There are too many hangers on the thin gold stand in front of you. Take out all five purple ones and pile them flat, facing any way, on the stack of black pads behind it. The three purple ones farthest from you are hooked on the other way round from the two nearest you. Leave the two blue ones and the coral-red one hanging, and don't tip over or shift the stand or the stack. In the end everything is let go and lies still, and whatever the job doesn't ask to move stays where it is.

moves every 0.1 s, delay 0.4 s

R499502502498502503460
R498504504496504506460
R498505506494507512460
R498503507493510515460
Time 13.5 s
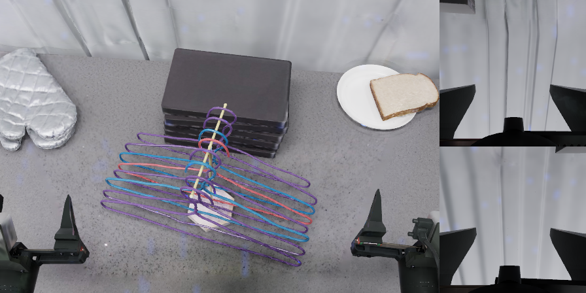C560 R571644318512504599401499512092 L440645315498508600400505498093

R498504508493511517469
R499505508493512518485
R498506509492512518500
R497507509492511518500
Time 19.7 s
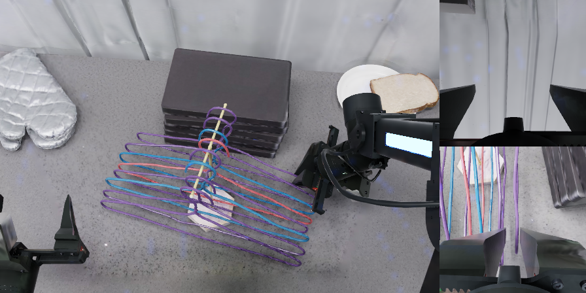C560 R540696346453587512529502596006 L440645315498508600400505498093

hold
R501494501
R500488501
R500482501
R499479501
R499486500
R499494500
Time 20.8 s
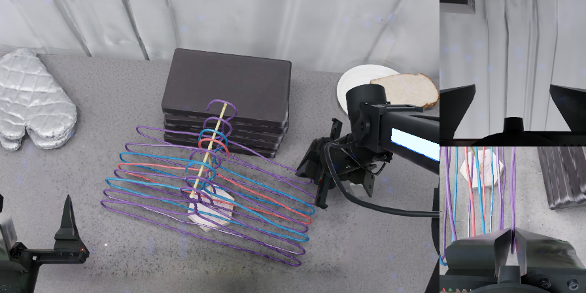C560 R540691346454588513529501596005 L440645315498508600400505498093

R499498501
R499498501
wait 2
R504494504502499501496 L501503502496498498460
R509489507505499501496 L501506504493496495460
R515481511509497501496 L499506506489493492460
R521477514512496501496 L499504507488491489460
R522475515515495501496 L500506508486490488469
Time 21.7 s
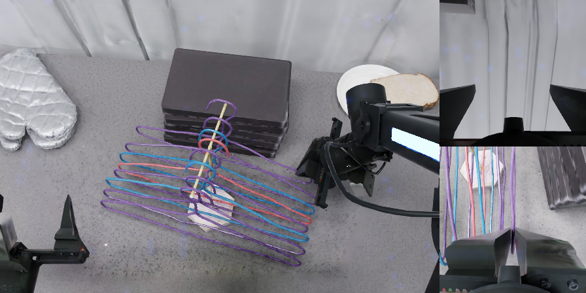C560 R540690347453588513529501596005 L440647316499511599400505498079

R521476515516494500496 L500509508485490487486
R520478517519494498496 L500509508485490487500
R518480520521495497496 L500510508485490487500
R516484523522496496496 L501510508484490488500
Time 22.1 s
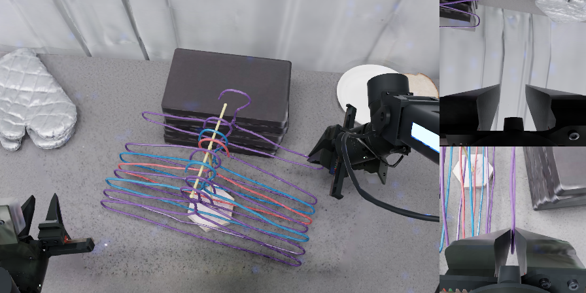C560 R547682352451584523526489596005 L441651318493529596402515488020

R514488524522497496496 L502511508484490488500
R512491526522497495496 L502511508484490488500
R511492528523498495496 L502511507484490487500
R509494529523498494496 L503511507484490487500
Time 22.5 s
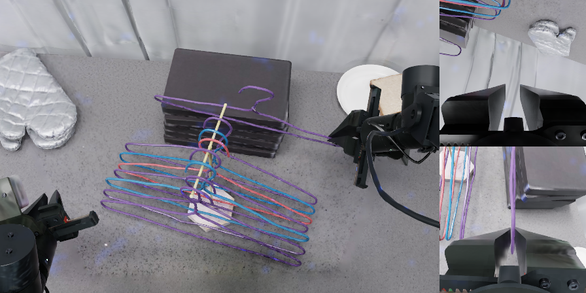C560 R555675359452578540521466592005 L442656321489550586408527473017

R508497529523498494496 L503512507483491487500
R506498529523499494496 L503513507483491488500
R505498529524499494496 L504513507483491488500
R503498530524500494496 L504512506483491488500
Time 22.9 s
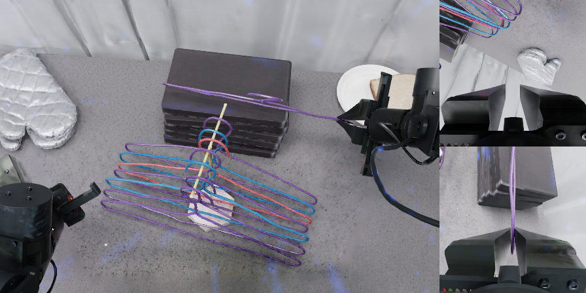C560 R558673368454568558517443580005 L443661324488569572417533455017

R501497530524500493496 L504512506483491488500
R498497530524501493496 L504513506483491488500
R496497529525501493496 L504513506483491488500
R491497528524501494496 L504513505483491488500
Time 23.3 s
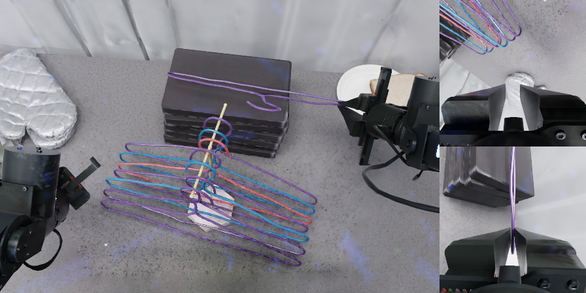C560 R560674378457553573512423563005 L444666327493584553428533439017

R488495527524502494496 L504513505483491488500
R485494525524502494496 L505514505482491488500
R484495521523502495496 L505514505482491488500
R485499517519502495496 L505514504482492488500
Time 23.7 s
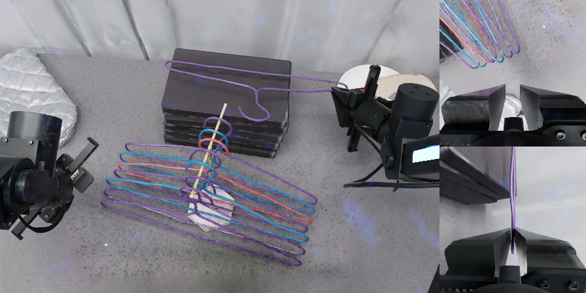C560 R557676388459535584506409541005 L445671330503594533441528425017

R486500514517502496496 L505514503482492488500
R489504510514502497496 L505516503482491488500
R492508507512502497496 L506516503482491489500
R497504504508502498496 L504510500487494493500
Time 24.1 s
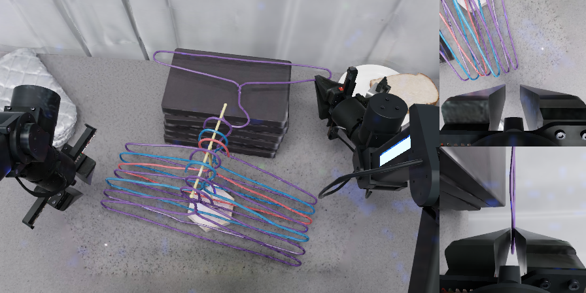C560 R550678396461516591502402518005 L447677333516598514454519414017

R500501502505502498496 L504509499489495494500
R502499501504502499496 L503510500490496494500
R501503500504502499496 L503512500490496494500
R501502500503501499496 L502507498492497496500
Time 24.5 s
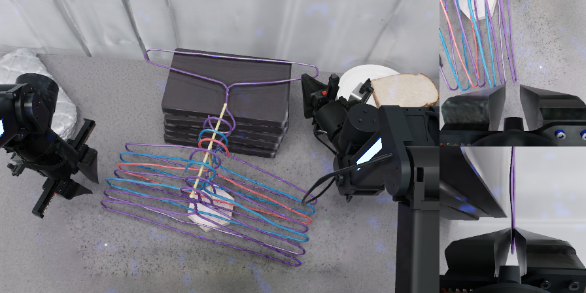C560 R546682399462507592500400507005 L449683335528596498464508407017

R501499500503501499496 L502505498494498497500
L502506498495498498500
L502508497495498498500
L502508497495498498500
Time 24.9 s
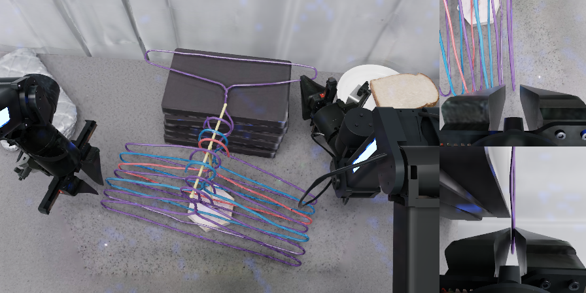C560 R546683400463505593499400505005 L450686336535593490468502405017

L502508499495498498500
L501505499497499499500
L500503498
L500501498
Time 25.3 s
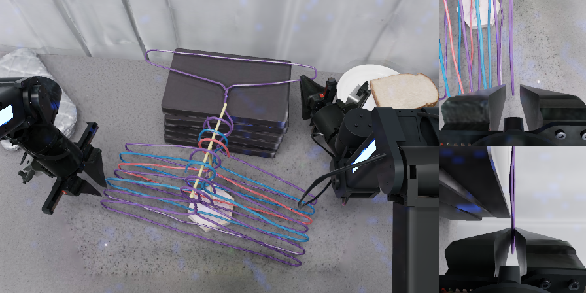C560 R546683400463504593499400504005 L451688336538592488470499405017

L500501498
L500501498
L500501498
L500501498
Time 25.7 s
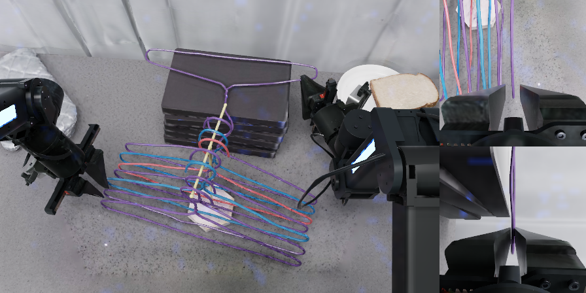C560 R546682400464503593498400503005 L452689336539591487471499404017

L500501498
hold
hold
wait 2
R500499500500500500531 L503510500
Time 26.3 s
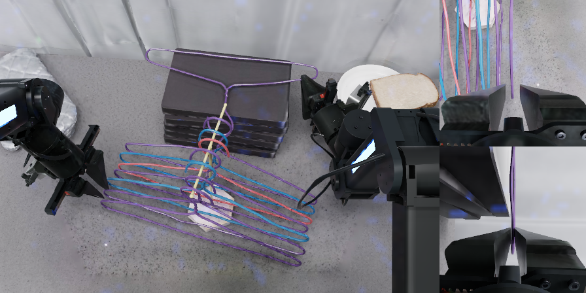C560 R546682400464503593498400503005 L452689336539591486471497404017

R500500500500500500531 L506520500
R500500500500500500522 L508524500
R500500500500500500505 L508520500
R501500496 L506514501
R503500492 L505510501
R505499487 L503505501501499500483
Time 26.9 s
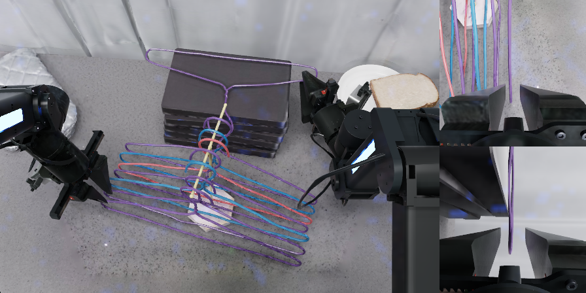C560 R546682400464503593498400502034 L453695335539591484471496404017

R507496484 L501502501500499500483
R508492483 L500501501500500500495
R508489483
R506478486 L500495500
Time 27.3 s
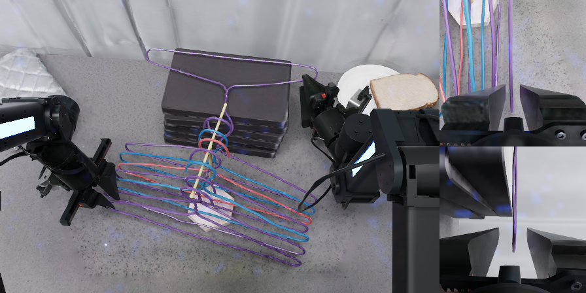C560 R546683397464504593498400504034 L455699334539591485471497404005

R504473490 L500490500
R502476494 L500489500
R502484496 L500490500
R502488497 L500492499
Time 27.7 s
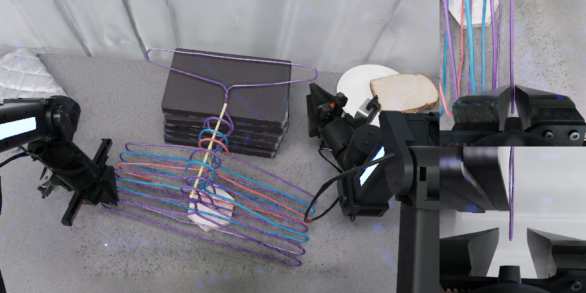C560 R550680390465504593499400504034 L455699335539591485472496404004

R501487499 L500493500
R500489499 L500494500
R500492499 L500495500
R501493499 L500495500
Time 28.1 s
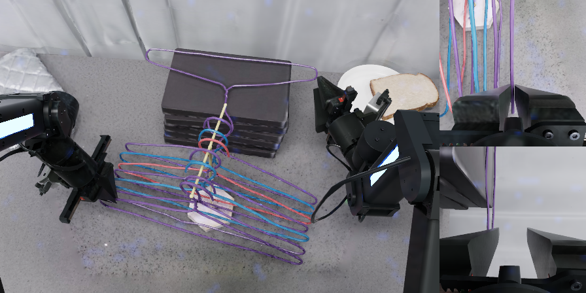C560 R551672388464502593498400502034 L455696335539591485472496404004

R501493499 L500495500
R501492499 L500495500
R500493499 L500495500
R500496499 L500497500
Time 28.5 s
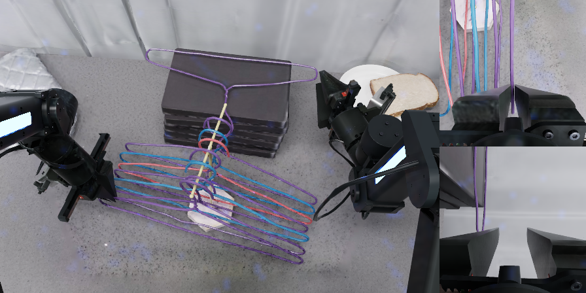C560 R551668388464502593498400502034 L455694335539591485472496404004

L500498500
hold
hold
hold
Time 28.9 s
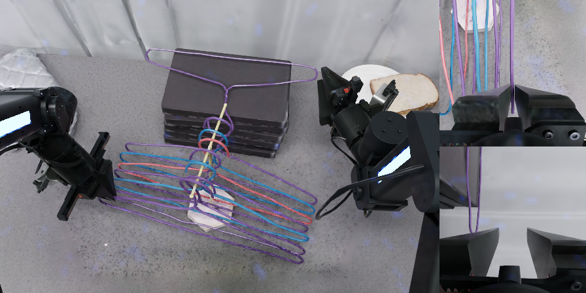C560 R551665388464502593498400502034 L455693335539591485472496404004

hold
hold
hold
R500502496495500501482 L494496500503501499497
R500504492491500502482 L488492499505502498497
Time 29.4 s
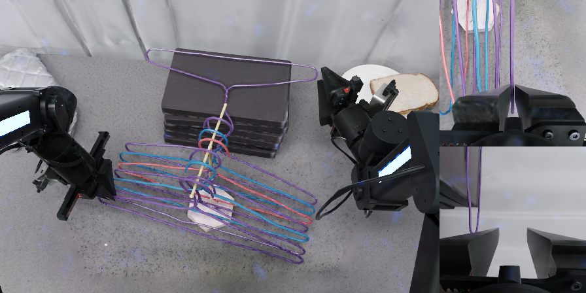C560 R551665388464503593498400502034 L455693335539591485472496404005

R500507486486501504489 L478487501508504496497
R499510482482502505500 L473484502511505494497
R499510483482502505500 L470482505512506493497
R499510485484502504500 L470482507512507493497
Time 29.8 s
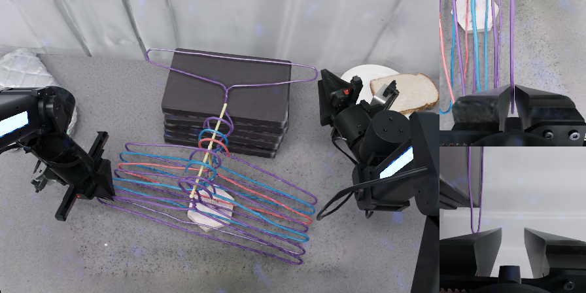C560 R551666386464507593499400507018 L453692334539591487471499404005

R500511487485502504500 L472483509512507493497
R500510487486502503500 L472484512512506493497
R500509487486502503500 L472484515512505492497
R499509487486502503500 L471485516512505492497
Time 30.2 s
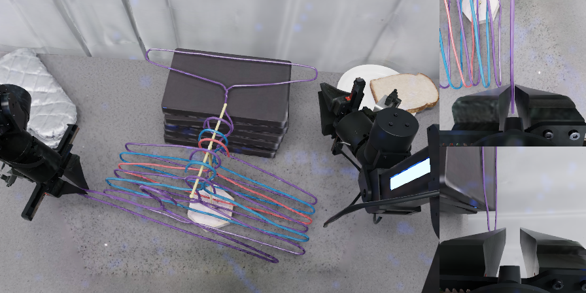C560 R550668379464524590505404528017 L441685336544590497467514407005

R500508491490502502500 L483491510508504494497
R500508491490502502500 L484492512508504494497
R500507489489502503500 L480490518510503493497
R500507487487502503500 L473487522512503493497
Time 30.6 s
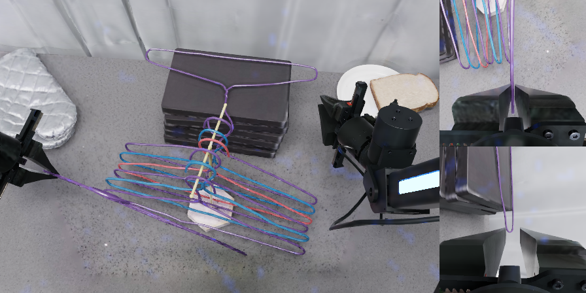C560 R550670374464538585508410543017 L429679341551586508464530412005

R500506491491502502500 L483491514509502495497
R500506491490502502500 L486492516509502494497
R500505490489502503500 L483491523511502493497
R499506487487502503500 L477490528513501493497
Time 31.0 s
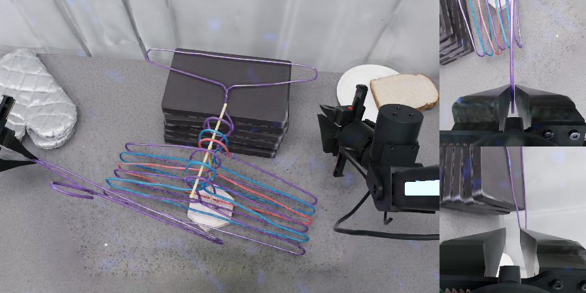C560 R550673370464548580512417555017 L420675348555582516464542417005

R499505491491501502500 L486493518509501495497
R499506489489501503500 L491493521510501494497
R499507486485502504500 L489492529513500493497
R500505488487502503500 L490494525512499494497
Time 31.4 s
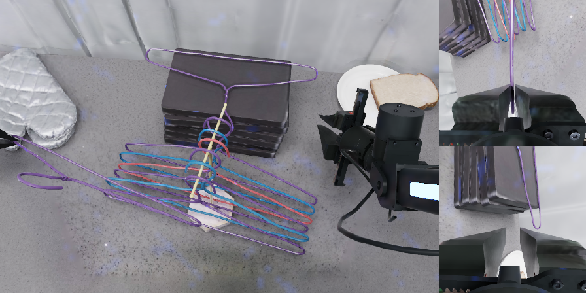C560 R550675365464557574515426565017 L412672355560576525465553423005

R500507485486502503500 L495496526512498495497
R499509482483502504500 L499495533515497494497
R498510479480503505500 L505496539517495494497
R498511477478503505500 L510497538517495494497
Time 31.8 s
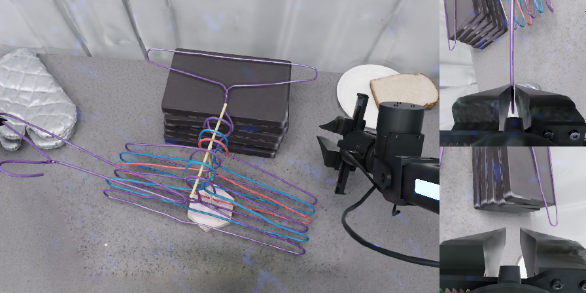C560 R550677361463567565518437575017 L407670363563569534468564430005

R498512477478503505500 L514497534515495495497
R498513477478503505500 L515494531515495496497
R497514476478503505500 L516494528514495496497
R497514476478503505500 L518494526513495496497
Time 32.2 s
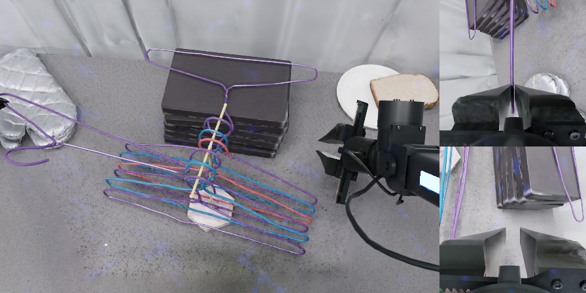C560 R549680353460577549522456587017 L408670375564560548475575439005

R496514478480502505500 L520494524513496496497
R496514480482502504500 L520494523513496497497
R494515486486502503500 L522494522513496497497
R493515490489502502500 L522495521512496497497
